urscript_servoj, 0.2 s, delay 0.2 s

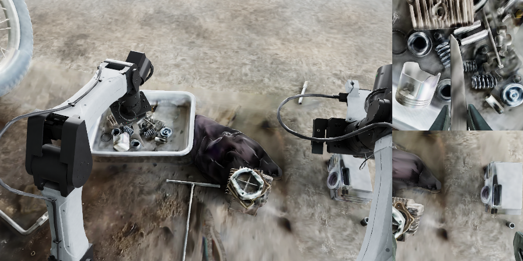R joints -13 78 98 -85 -6 -11, 272 -299 304, 44 0 -90, -1 -100 -1, 98. L joints -10 116 100 -64 -10 -45, 429 210 113, 20 15 -97, 60 -80 0, 17. Camera -100 -39 830, 58 6 -81, 11 -99 0
servoj([-0.2342, 1.3553, 1.7091, -1.4799, -0.1046, -0.1956]) # right
rq_move(0) # right
servoj([-0.1687, 2.0319, 1.7468, -1.1156, -0.1789, -0.7932]) # left
rq_move(212) # left

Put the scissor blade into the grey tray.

servoj([-0.2792, 2.2348, 2.0269, -1.1630, -0.1895, -0.7317]) # left
rq_move(232) # left
